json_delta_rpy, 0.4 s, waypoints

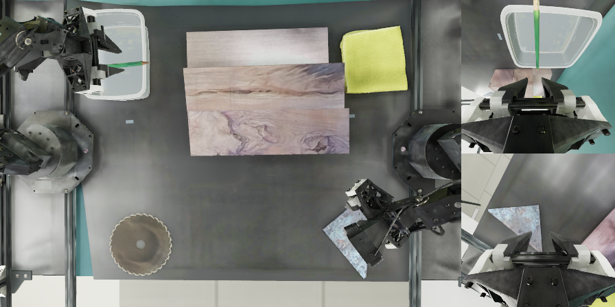R -147 -263 61, -20 27 -94, 80 59 0, 43. L 189 263 160, 6 -39 -92, 100 7 3, 32. Camera 0 13 857, -1 2 -100, 0 -100 -2

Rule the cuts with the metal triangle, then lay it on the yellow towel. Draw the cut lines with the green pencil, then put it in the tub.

{"right": {"position": {"x": -5.7, "y": -3.1, "z": -20.8}, "rotation": {"roll": 1.2, "pitch": 0.7, "yaw": 2.5}}, "left": {"position": {"x": 13.5, "y": 11.1, "z": -29.0}, "rotation": {"roll": -0.1, "pitch": 2.2, "yaw": 2.3}}}
